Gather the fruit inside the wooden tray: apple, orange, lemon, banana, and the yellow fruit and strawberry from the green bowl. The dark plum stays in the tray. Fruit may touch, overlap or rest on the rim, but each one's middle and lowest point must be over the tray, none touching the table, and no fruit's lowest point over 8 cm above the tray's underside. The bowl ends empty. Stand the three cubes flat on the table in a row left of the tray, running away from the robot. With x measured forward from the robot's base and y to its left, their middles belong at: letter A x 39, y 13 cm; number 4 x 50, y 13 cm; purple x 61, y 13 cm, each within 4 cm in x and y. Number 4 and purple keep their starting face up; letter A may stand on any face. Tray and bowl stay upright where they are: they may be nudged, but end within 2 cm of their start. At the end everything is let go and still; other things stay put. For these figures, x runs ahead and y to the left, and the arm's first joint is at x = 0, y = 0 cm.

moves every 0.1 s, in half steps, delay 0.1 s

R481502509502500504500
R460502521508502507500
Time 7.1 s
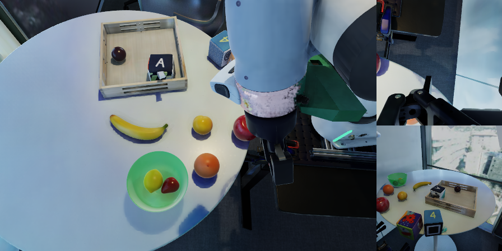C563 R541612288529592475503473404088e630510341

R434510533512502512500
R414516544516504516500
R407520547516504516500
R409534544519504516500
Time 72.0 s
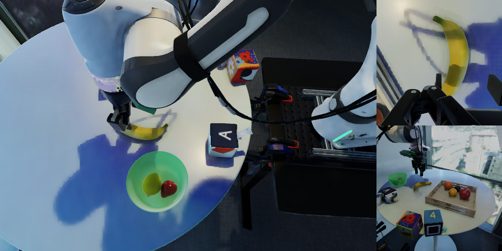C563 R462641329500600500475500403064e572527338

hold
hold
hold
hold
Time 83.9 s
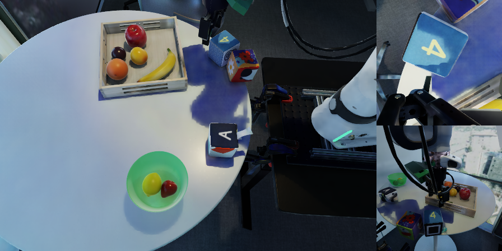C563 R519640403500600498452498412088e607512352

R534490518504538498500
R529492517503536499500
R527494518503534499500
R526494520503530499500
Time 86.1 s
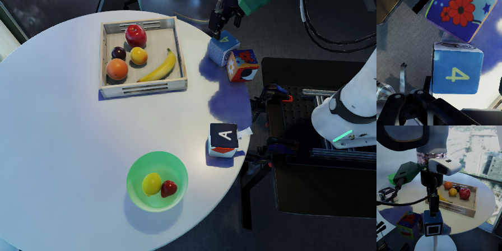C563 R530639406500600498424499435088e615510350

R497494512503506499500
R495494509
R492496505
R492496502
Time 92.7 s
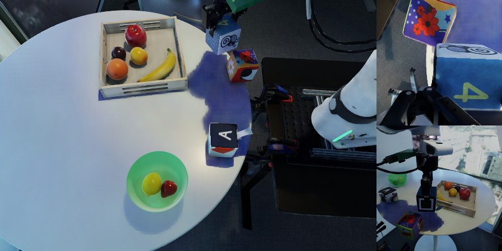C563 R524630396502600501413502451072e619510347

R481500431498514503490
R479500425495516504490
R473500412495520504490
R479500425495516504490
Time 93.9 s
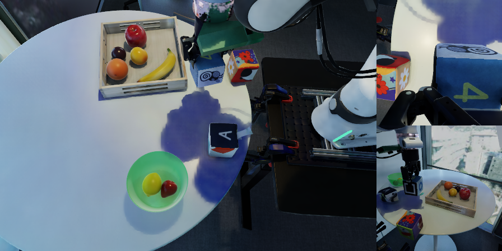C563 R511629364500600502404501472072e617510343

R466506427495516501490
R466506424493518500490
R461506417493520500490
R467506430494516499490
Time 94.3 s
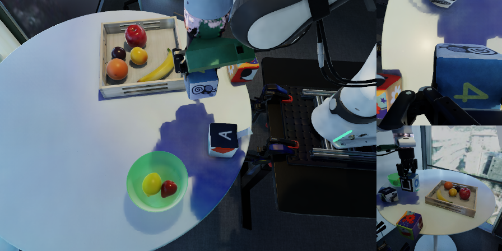C563 R507629353500600502402500480072e614510342

R465512429494516499490
R465516426494518499490
R461520417496520500490
R468518432496516500490
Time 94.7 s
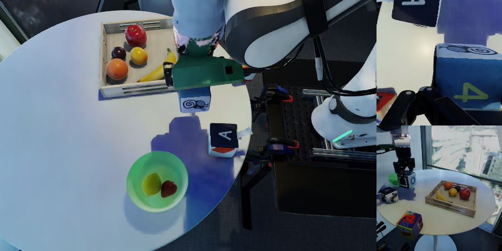C563 R502630342500600502401500488072e609511341

R467528434496516500490
R464538435495518501490
R461542436496518502490
R461560440496518502490
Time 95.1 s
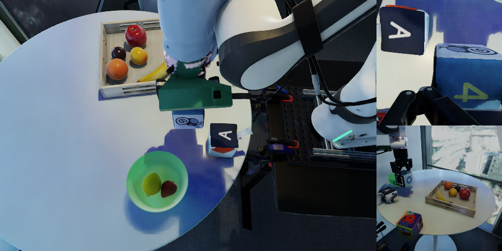C563 R499633331501600501400501496072e603512340

R461574447498518503490
R467566465498514503490
R474572480500510504490
R477574491500508504490
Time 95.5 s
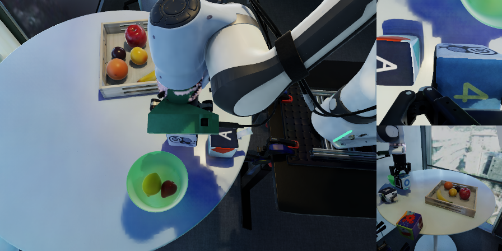C563 R496642323502600500400502504072e595514340

R482570499500506504490
R486568501
R487554502
R489544503
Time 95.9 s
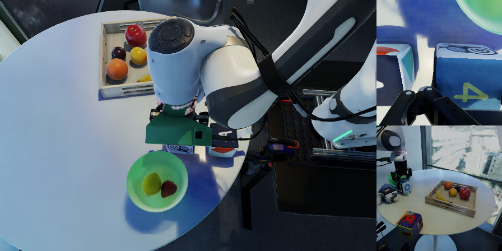C563 R495652322502600500400502507072e588517341

R488528505500500504516
R490516506501500505516
R489510507501500505516
R490506506500500507509
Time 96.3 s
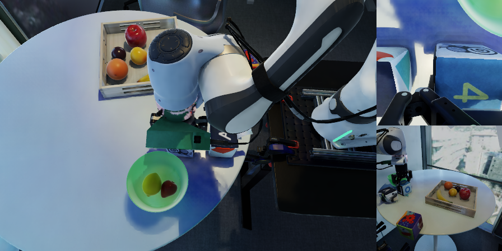C563 R495656321503600500400503507083e585518341

R490484506
R491462507
R491432504498494503500
R496406500496488502500
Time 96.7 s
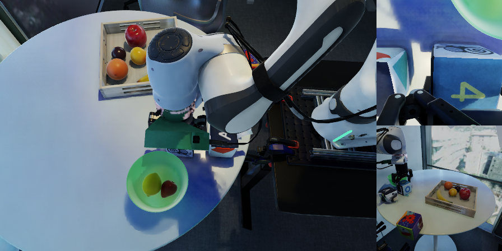C563 R493654321501600500400501507088e586518341

R497406489492472498467
R499414478488460497467
R498436464484452495469
R494454455482450494480
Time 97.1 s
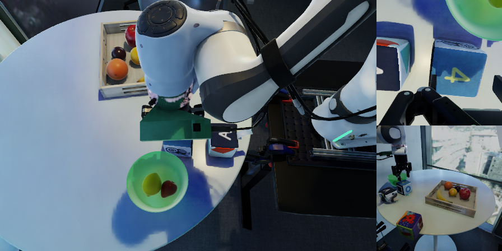C563 R491640319502600498400502492065e591516340

R489472447482448492490
R484482444482448492500
R478494438482448492500
R475502436480448491500
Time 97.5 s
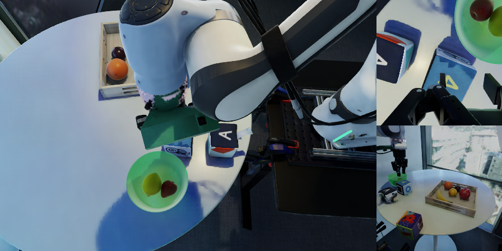C563 R490635313506600495405504470054e591516340

R473508435480446491500
R471510434478446490500
R470510433477446491500
R470510436479450492500
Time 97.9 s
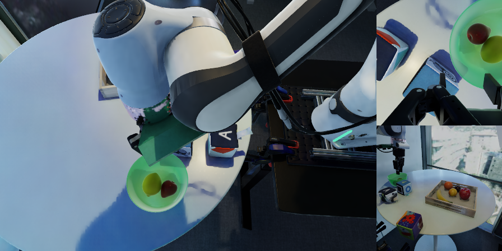C563 R487635304512599491416505446054e584519339

R477510452482462494500
R481510457485468494500
R485508463485470494500
R485508466487472495500
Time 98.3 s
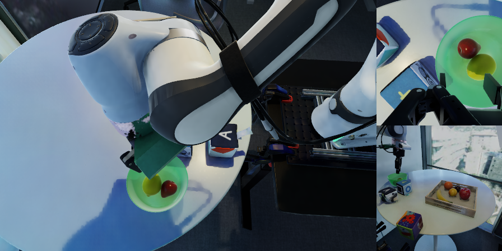C563 R484636296517598488429504430054e577523339

R485508470487476495500
R488508477489480496500
R491510481490480497500
R492512482490480497500
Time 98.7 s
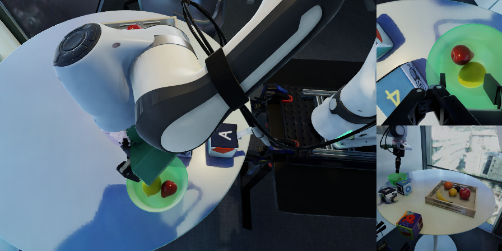C563 R483637293520597487436503423054e574525339

R492514482490480497500
R493514484492482498500
R493510491494486499500
R495508497494490499500
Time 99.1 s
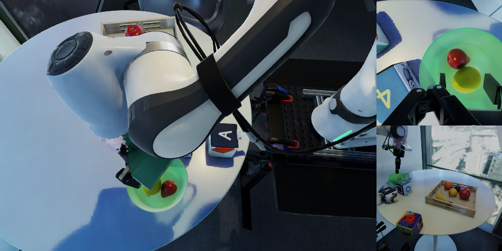C563 R482638290522596486441502419054e572527339

R496504500496492500500
R497504501496494500500
R497504501496494500500
R497504501496494500500
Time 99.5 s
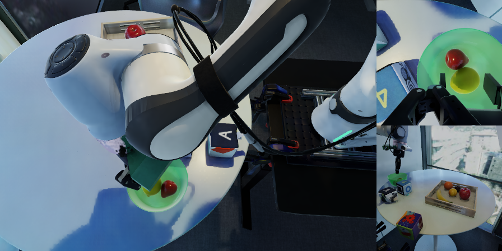C563 R482638290523596486442501418054e571527338

R497504501496494500500
R497504501496496500500
R499504502
R499504502
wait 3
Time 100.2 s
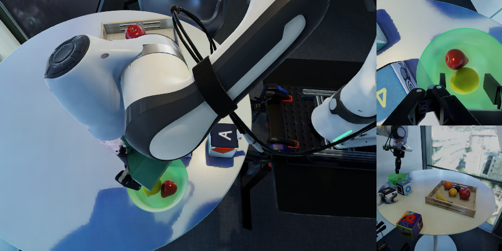C563 R482639290523596485443501418054e571528338

hold
hold
hold
hold
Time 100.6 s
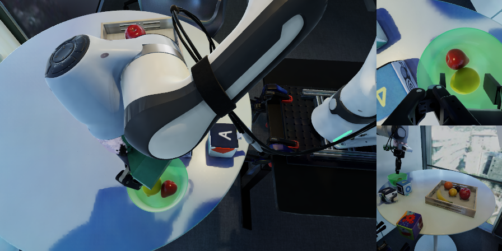C563 R482639290523596485444501417054e571528339

hold
hold
hold
hold
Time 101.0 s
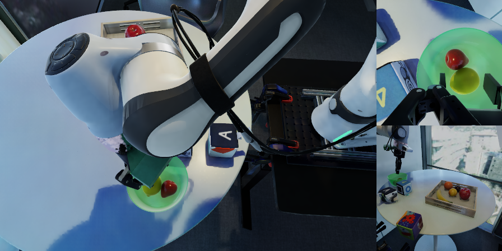C563 R482639290524596484444500417054e570528339

R500510496502486501500
R501522494502472501500
R503534490502462501500
R503544490503456502500
R504550493506454501500
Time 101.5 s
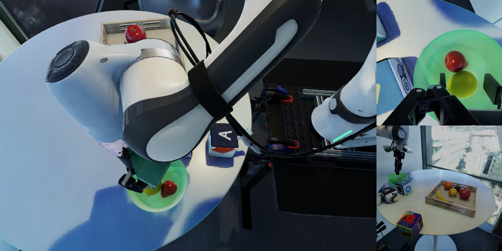C563 R482641289525596485454498411054e569529338

R505554496506452501500
R505552496506466501500
R505550499505478503500
R503546499505488503500
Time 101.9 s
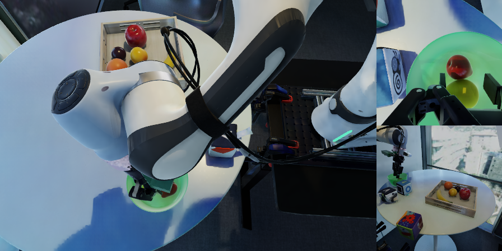C563 R484649288528595490472498404054e565532337

R502542501504494505500
R504540500506496506500
R506540501506496506500
R508538502506496506500
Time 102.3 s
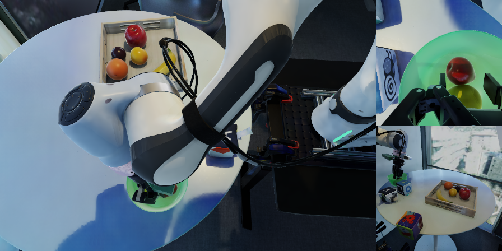C563 R485655287529595490474498404054e563535337

R509536505508496507500
R509532505508496507500
R508528507508496507500
R506522506508496507500
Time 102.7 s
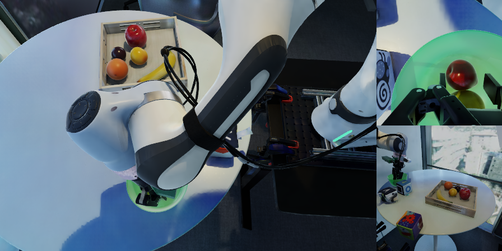C563 R486659286530595490474498403054e562536337

R505518508508496507500
R504514509508496507500
R502512508508496507500
R502510508508496507464
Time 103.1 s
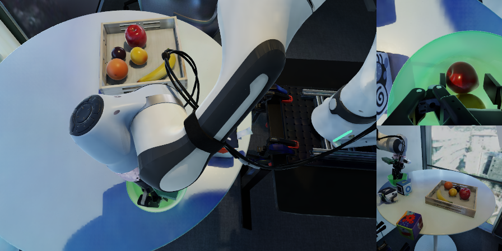C563 R487660286530595490474498403055e561536337

R502510508508496507464
R502510508508496507467
R502510508508496507474
R505510508506498506474
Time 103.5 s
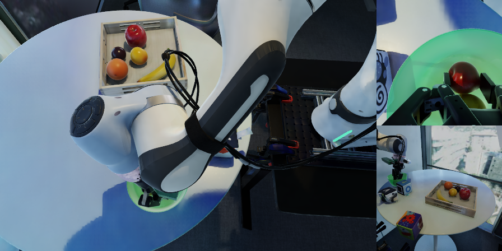C563 R486661286529595491475498403044e561536337

R505508508505500503474
R499484509
R493460512
R481416517505502503490
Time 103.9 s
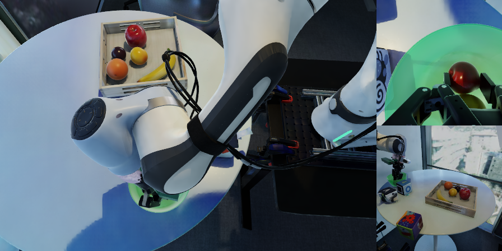C563 R486661286528596492476498403044e562536337

R471376522504500505490
R465350544506498506490
R465342563504498505490
R479384555
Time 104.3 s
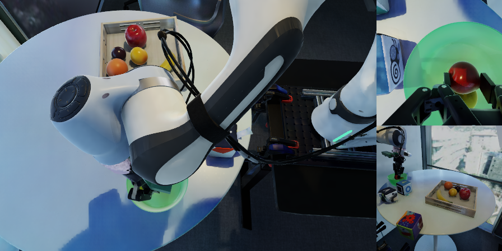C563 R481647289524597493477499403044e565532337

R494432538
R506472517
R511492504
R512494500
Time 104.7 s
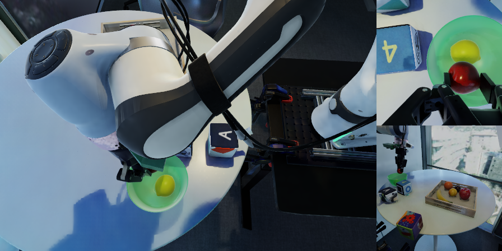C563 R478636295521598495477500403044e570529338

R511494502
R509494501
R507494500
R505494499
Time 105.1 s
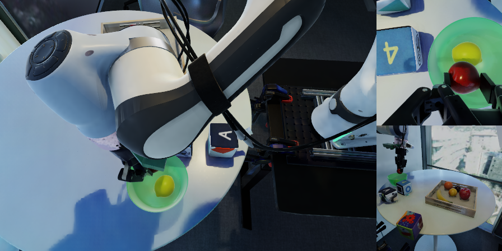C563 R478636295522597495477500403044e569529338

R505494499
R505494499
R505494499
R504492498
R501492498
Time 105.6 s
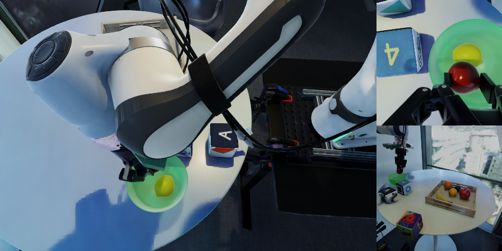C563 R479636295523597495477501403044e569529338

R498494499
R498494499
R498494499
R498494499
R498494499
R498496499
R498496499
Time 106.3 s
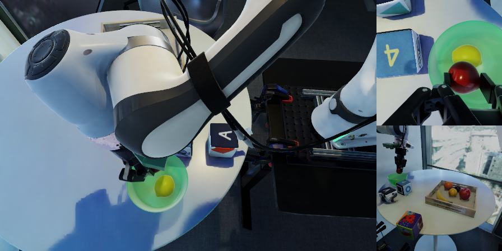C563 R479635295524597495477500403044e569529338

hold
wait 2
R498500522499500502490
R495500544501498503490
R495500571501498505490
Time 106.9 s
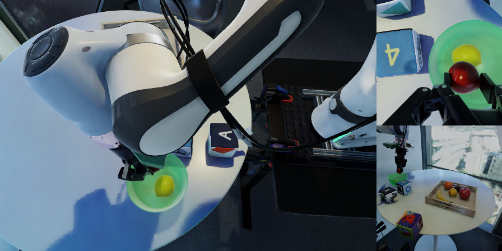C563 R479635296524597494477500403044e570529339

R496500590500498507490
R501500598502498508490
R502500599504496509490
R503500597503496511490
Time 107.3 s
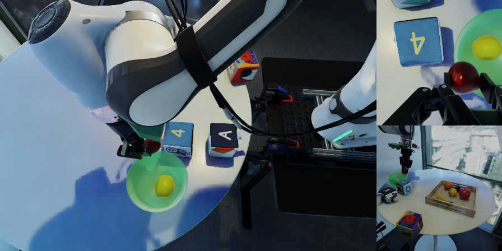C563 R477635308524597494478499402044e570528342

R502502596505496512490
R504502572505498512490
R504504572505498512490
R504504576505496512490
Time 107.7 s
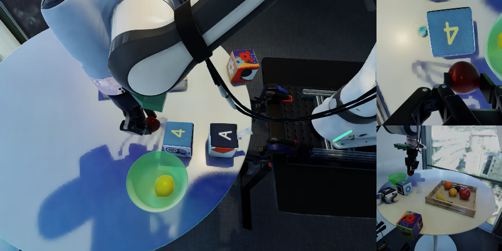C563 R476635322521598494479499402044e573526345

R501504589505496512490
R501504573505496512490
R501502577505496512490
R502502580505496512490
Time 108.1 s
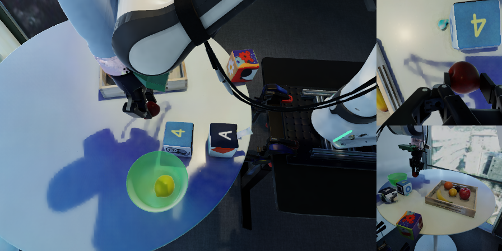C563 R475635333519598494480498402044e574525348

R500502591505496512490
R502502571506496510490
R500504574506496510490
R500504579507496511490
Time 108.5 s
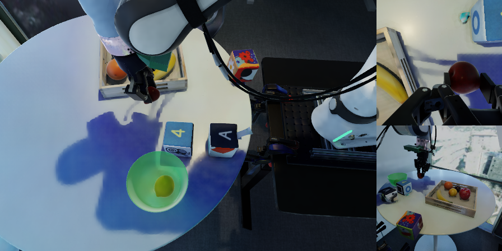C563 R474635345517598494481498402044e575524350

R498504590506496513490
R501502573507496511490
R502502575507494511490
R500502579507494511490
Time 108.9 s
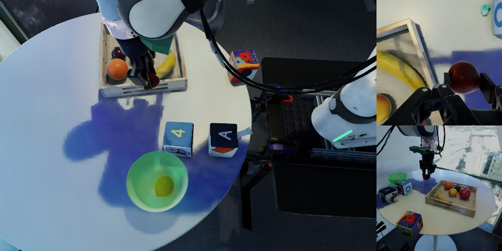C563 R473635356514599495482497402044e576524353

R498502590507494511490
R501502573508496510490
R499504576508496510490
R496506579508494510490
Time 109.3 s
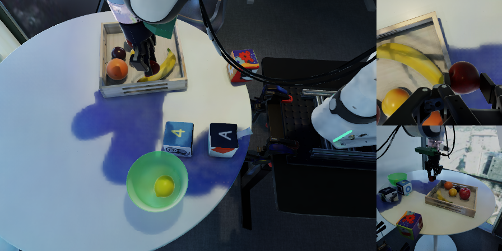C563 R473635368511599495483497402044e577524355

R493508591507494511490
R494508573508494510490
R492516577507494509490
R488522579507494509490
